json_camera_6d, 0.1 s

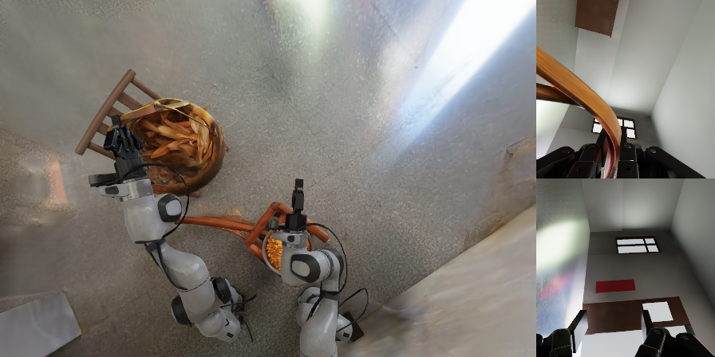R 108 10 1009, 7 -100 0, 0 0 -100, 60. L -418 -162 806, -23 -97 -3, -21 8 -97, 15. Camera 1722, -2 -11 -99
{"right": {"position": [0.108, 0.010, 1.009], "rotation": [-0.997, -0.072, -0.001, 0.001, 0.003, -1.000], "gripper": 0.060}, "left": {"position": [-0.418, -0.162, 0.806], "rotation": [-0.951, 0.217, 0.221, -0.209, 0.079, -0.975], "gripper": 0.015}}

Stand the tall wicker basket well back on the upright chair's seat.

{"right": {"position": [0.108, 0.010, 1.009], "rotation": [-0.997, -0.073, -0.004, 0.004, 0.003, -1.000], "gripper": 0.060}, "left": {"position": [-0.442, -0.169, 0.814], "rotation": [-0.947, 0.225, 0.228, -0.215, 0.082, -0.973], "gripper": 0.000}}
